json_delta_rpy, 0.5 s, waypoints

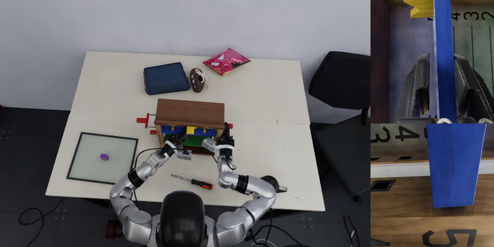R 389 -155 200, 100 -3 -1, 1 0 100, 20. L 363 -11 201, 73 -68 0, 0 0 -100, 19. Camera -18 10 1096, 42 -1 -91, 3 -100 2

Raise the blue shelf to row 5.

{"right": {"position": {"x": -36.6, "y": -15.9, "z": -0.4}, "rotation": {"roll": -0.4, "pitch": -0.2, "yaw": 11.4}, "grip": 0.34}, "left": {"position": {"x": -1.2, "y": -0.6, "z": -6.5}, "rotation": {"roll": 0.3, "pitch": -0.2, "yaw": 0.1}, "grip": 0.53}}
